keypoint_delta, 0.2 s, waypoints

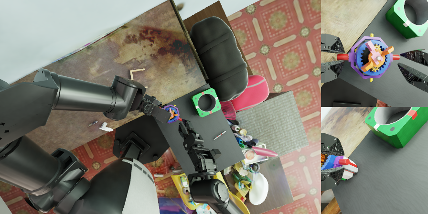R 119 718 -162, -25 83 51, -45 37 -82, 22. L -9 729 -83, 34 92 -21, -47 -2 -88, 13. Camera 819, 0 99 -11, 100 0 0

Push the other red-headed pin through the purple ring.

R500495498501498503497502496 L500500500506500512494500488
